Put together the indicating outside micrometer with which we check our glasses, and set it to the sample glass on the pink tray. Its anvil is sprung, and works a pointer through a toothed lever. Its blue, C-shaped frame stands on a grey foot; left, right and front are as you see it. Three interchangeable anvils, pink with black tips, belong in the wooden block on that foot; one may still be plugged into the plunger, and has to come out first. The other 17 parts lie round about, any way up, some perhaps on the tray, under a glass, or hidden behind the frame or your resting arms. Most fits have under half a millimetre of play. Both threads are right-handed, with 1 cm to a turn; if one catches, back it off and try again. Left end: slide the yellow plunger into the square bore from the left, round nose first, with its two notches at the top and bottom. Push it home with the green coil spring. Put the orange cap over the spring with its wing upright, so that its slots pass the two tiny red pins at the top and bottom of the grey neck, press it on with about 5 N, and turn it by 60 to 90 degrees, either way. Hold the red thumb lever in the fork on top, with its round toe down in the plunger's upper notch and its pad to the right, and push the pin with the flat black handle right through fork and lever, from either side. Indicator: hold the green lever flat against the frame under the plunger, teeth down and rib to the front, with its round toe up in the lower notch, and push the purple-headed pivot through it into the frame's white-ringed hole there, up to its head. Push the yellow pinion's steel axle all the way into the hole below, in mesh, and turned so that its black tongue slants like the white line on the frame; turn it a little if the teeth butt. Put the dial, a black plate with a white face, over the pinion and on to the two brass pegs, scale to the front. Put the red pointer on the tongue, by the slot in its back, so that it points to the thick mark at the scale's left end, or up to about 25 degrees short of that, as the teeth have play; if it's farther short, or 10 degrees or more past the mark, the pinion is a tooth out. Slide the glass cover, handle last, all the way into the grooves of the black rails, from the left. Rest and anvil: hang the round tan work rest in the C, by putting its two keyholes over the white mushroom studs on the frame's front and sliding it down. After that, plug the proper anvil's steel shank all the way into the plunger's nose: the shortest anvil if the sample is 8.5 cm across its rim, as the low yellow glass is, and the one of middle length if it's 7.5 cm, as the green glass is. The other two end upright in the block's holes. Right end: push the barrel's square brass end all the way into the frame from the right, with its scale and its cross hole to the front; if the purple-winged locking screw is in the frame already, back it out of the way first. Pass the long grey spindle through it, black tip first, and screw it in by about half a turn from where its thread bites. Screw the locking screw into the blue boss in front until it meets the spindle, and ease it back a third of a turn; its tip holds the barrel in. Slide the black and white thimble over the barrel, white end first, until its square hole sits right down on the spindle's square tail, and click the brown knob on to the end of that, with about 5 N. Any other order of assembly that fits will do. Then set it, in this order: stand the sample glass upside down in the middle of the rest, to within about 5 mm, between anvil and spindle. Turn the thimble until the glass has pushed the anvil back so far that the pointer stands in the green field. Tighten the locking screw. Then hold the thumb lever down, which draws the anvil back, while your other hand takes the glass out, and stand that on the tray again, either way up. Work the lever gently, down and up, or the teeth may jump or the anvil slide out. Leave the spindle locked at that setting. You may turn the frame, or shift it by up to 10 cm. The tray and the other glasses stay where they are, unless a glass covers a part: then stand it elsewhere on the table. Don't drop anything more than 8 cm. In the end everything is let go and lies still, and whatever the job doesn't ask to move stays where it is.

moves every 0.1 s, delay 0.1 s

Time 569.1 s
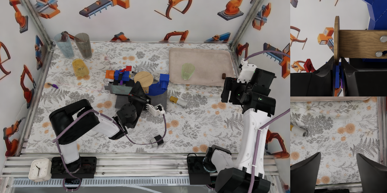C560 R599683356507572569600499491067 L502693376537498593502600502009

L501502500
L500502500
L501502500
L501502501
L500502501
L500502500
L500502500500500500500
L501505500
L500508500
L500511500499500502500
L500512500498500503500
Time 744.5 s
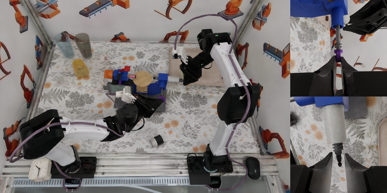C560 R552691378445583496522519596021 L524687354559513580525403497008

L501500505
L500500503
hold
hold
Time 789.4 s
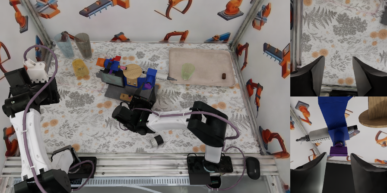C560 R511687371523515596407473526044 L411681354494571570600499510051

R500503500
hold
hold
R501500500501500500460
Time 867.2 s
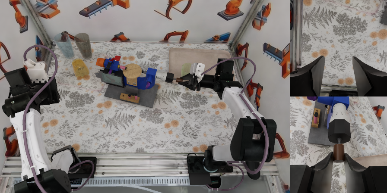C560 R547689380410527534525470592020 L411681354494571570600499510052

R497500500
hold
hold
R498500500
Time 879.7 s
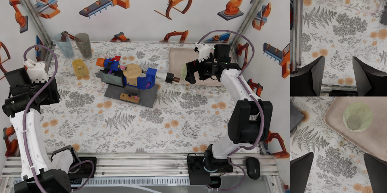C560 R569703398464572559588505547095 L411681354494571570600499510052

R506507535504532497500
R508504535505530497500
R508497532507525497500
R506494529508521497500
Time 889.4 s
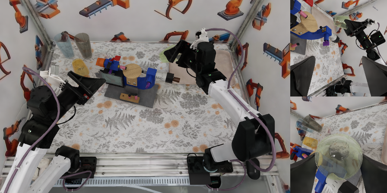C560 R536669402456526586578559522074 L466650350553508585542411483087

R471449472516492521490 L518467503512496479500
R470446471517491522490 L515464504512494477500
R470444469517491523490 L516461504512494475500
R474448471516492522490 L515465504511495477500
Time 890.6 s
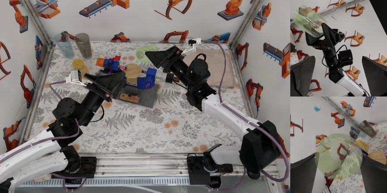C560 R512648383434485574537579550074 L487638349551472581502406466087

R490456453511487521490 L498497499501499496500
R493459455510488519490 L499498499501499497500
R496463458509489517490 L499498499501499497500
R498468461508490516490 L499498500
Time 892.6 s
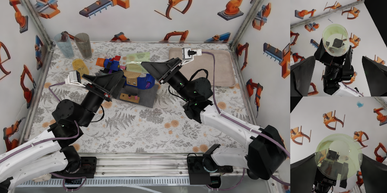C560 R505634361428456553500578563074 L486636348549468582499407464087

R499504501
R499504502
R500503502
R500502502
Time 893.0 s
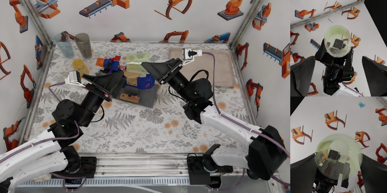C560 R505634360428456553499577563074 L486636348549468582499407464087

R500502502
R500502502
R500502502
R500502502
R500502502
R499502502 L504498503
R499502502 L509494506501501501500
R500502502 L515492511
R500502502 L516487513502501501500
R500502502 L513478511504501498500
R500502502 L507470508505501496500
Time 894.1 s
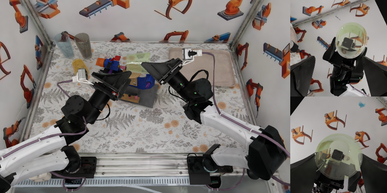C560 R505634360427456553499578563074 L492642353551476583505405469087

R500501502 L504468505506501495500
L502468505506501494500
L501473506505500495500
L500475507505500495500
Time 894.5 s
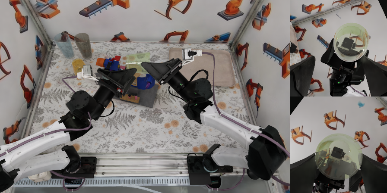C560 R505634360427456553499578563074 L495641355553477582506405470087

L500473507505499495500
L500474509505499495500
L499475508505499495500
R499500498 L497477506504499495500
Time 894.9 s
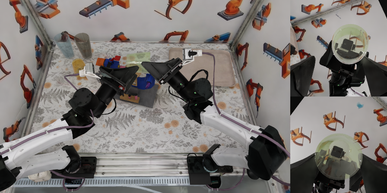C560 R505634361428457555500578562074 L497640356553477582506405469087

R498500498 L496478504504499496500
R498500498 L495479504504499496500
R499500498 L495479504504499496500
R499500498 L496479503504499496500
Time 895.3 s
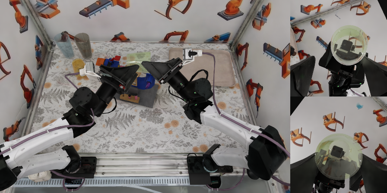C560 R505634361429457555500579562074 L497639357553476582505405469087

R499500498 L496482502503499496500
L498488500502500497500
L499494500
L500497500
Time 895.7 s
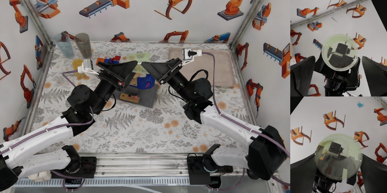C560 R505634360428457554500578562074 L496635358551472582503406466087

L500498499
hold
L500499499501500500460
L500499500501500500460
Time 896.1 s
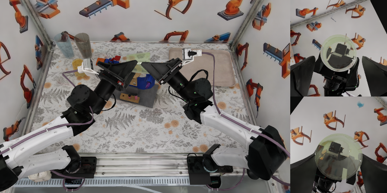C560 R505634360428457554500578562074 L496634358551472581502406466072

L500499500500500500460
L500500500500500500460
L500500500500500500460
L500500500500500500460
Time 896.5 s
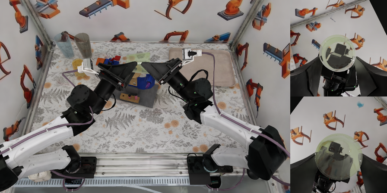C560 R505634360428457554500578562074 L496634358551472581502406466059

hold
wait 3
R500499500501500500523
R500499500501500500523
R500499500500500500520
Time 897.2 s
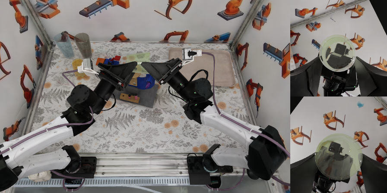C560 R505634360428456554499578563084 L496634358551472581502406466059

hold
R499502501
R499502501
R499502501
R499502501
R499502501
R499502501
R499502501
R499502501
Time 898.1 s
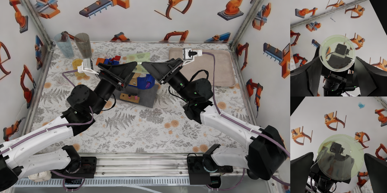C560 R505634360428456553499578563096 L496634358551472581502406466059

hold
hold
hold
R506501494501499501500
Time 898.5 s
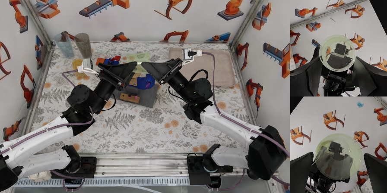C560 R505634360428457554500578562096 L496634358551472581502406466059

R512504488501498501500
R517509484
R521510482
R521507485
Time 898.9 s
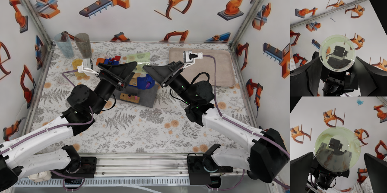C560 R508637357427458553499579561096 L496634358551472581502406466059

R518505487503500501500
R515504488503500501500
R513502489503500501500
R512502491503501502500
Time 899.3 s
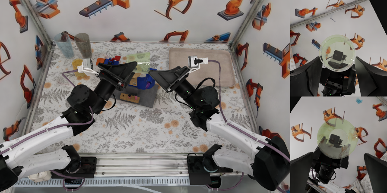C560 R511639355427458554500579561096 L496634358551472581502406466059

R512503492
R512504492
R512502492503501502500
R510498493503501502500
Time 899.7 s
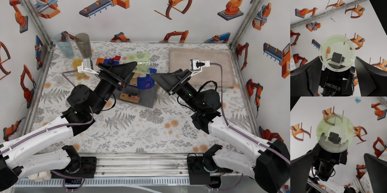C560 R513642354427459554500580560096 L496634358551472581502406466059

R508497494503500502500
R507497495503500501500
R506498496503500501500
R506498496503500501500
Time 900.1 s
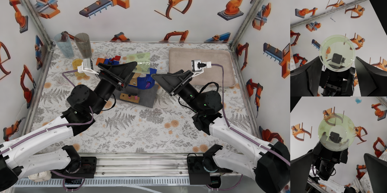C560 R514641353427458554500579561096 L496634358551472581502406466059

R505498496
R505498496
R503497496
R502498498
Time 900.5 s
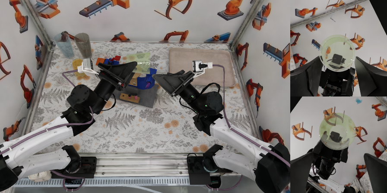C560 R515641353427458554500579562096 L496634358551472581502406466059

hold
hold
hold
hold
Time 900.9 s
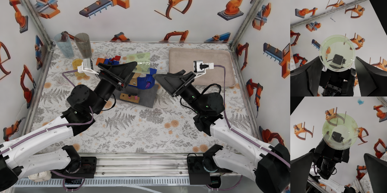C560 R515640352427456553499577563096 L496634358551472581502406466059

hold
R512510502496503492465 L501510503500500509490
R524518503493506485465 L502519506499500517490
R533527503489508479479 L502529508498500525490
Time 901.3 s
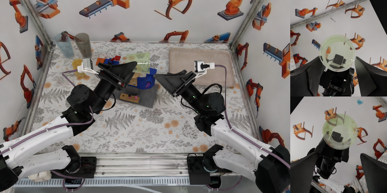C560 R518640352428457554501578563071 L496635358551472581504406466059

R532537503486507474500 L504536507497501530490
R526549504482504470500 L503539508497501533490
R523552503480503469500 L501540509497500534490
R523549497482501470500 L499539511497500534490
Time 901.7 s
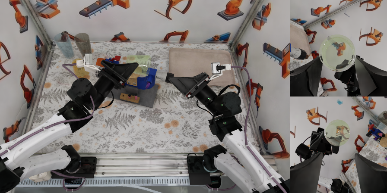C560 R531647354428476565524580555060 L495640361555485582525409467059

R525546492483500471500 L497539511497499534490
R531539491486501472500 L496539511497499534490
R534534490487502472500 L494538511497499534490
R537528490489504473500 L493537511497499533490
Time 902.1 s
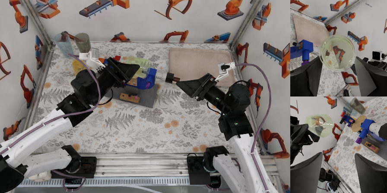C560 R544658355432508573551577539060 L495648366555504583552421469059

R537525490490504473500 L492536510497499533490
R525520489492501480500 L493529506498499525490
R525523491491501480500 L492528506498498526490
R529525493489503479500 L490528509498497527490
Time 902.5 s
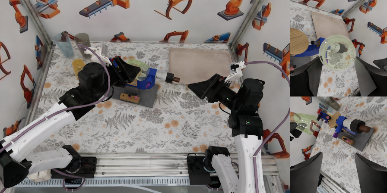C560 R555662354441523578568567531060 L495654369554516583568433469059

R524518494492502483500 L491522508499497522490
R527517494492503481500 L489524508499497524490
R531520494491504478500 L488527508498497527490
R540520497490507475500 L488527511498496530490
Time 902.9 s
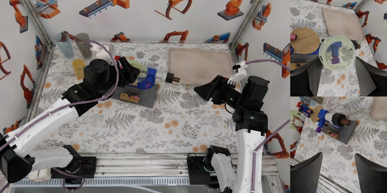C560 R563667354451538578579557522060 L494659371549527583579446470059

R545521498489509473500 L487529512498496532490
R533517496491506479500 L487525507499497526490
R535516495491506479500 L488525505499497526490
R539516495491507478500 L489524505499498528490
